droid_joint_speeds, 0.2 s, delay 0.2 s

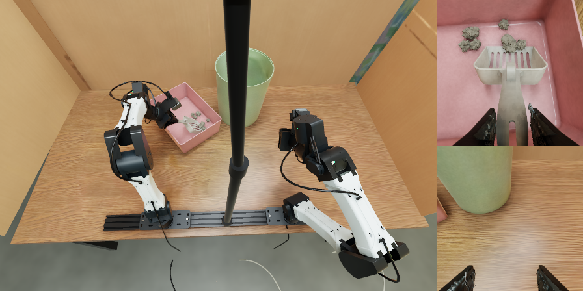R joints 23 41 60 -56 16 15, 222 -206 303, 81 2 -59, 2 -100 -1, 41. L joints 10 103 83 -53 36 63, 404 222 160, 33 -55 -77, -85 -52 1, 21. Camera -189 48 909, 51 -2 -86, -3 -100 0

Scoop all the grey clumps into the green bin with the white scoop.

[0.01, -0.01, 0.02, -0.03, 0.01, 0.01, 0.55, -0.01, 0.00, -0.01, 0.01, 0.00, -0.01, 1.00]
